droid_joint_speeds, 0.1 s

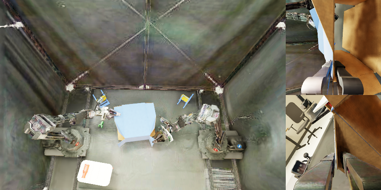R joints -28 26 51 121 81 -128, 0 -59 97, -51 86 -5, 66 35 -67, 6. L joints 54 -13 69 -120 52 60, 154 171 154, 14 -95 -30, -4 29 -96, 2. Camera -234 23 1239, 44 -1 -90, 2 -100 1

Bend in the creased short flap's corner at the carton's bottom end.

[0.02, 0.00, 0.00, 0.02, 0.00, 0.00, 0.91, 0.00, 0.00, 0.00, -0.01, 0.00, 0.00, 1.00]
